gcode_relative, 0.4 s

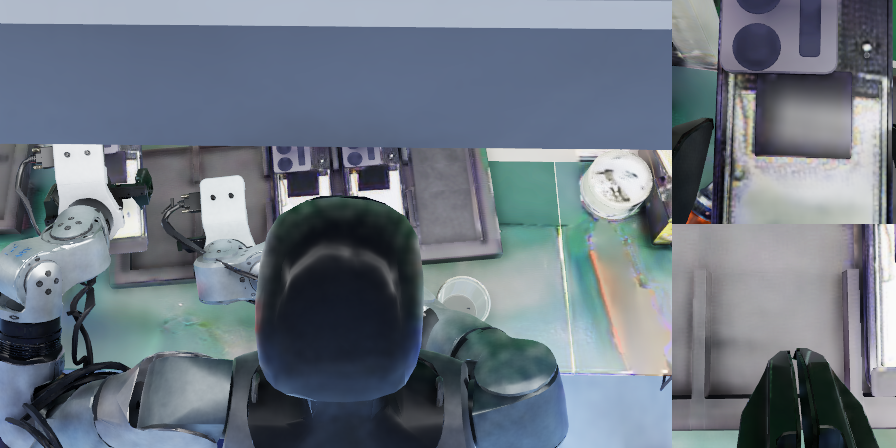R 238 145 67, 56 6 -83, 13 -99 1, 1. L 270 286 161, 73 9 -67, 12 -99 1, 77. Camera -97 8 1044, 34 1 -94, 4 -100 0

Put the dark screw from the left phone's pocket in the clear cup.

T1 G91 G1 X-0.1 Y0.1 Z15.2 A0.1 B-0.1 C0.1 S0.0
T2 G91 G1 X0.0 Y0.0 Z0.0 A0.0 B0.0 C0.0 S66.4
